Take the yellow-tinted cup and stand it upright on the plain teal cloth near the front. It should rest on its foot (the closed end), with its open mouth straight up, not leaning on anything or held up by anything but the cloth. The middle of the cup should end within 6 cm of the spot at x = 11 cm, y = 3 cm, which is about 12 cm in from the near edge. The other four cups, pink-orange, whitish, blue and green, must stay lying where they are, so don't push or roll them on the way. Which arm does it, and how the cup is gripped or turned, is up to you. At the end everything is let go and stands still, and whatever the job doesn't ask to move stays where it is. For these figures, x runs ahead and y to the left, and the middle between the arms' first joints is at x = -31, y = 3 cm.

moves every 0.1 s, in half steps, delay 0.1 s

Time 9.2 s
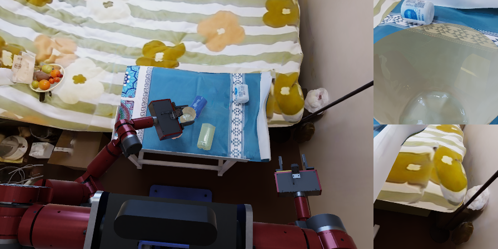C572 R611758300509537593595470503078e597725167 L510754343585542532534502406059e411747270

L519588484497500496500
L511568492
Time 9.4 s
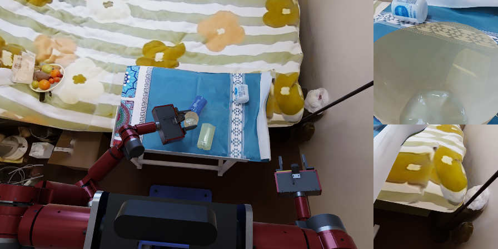C572 R611758300509537593595470503078e597725167 L512762341587539531534500406059e410749267

L503548495
L499528497
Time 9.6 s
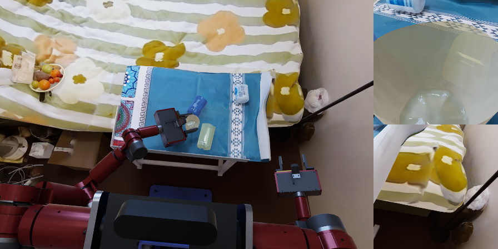C572 R611758300509537593595470503078e597725167 L513769341587538531534500406059e410749265

L498514499
L500506500
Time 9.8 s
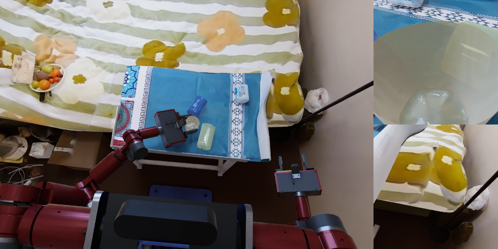C572 R611758300509537593595470503078e597725167 L513771340587539531534499406059e409749265

hold
hold
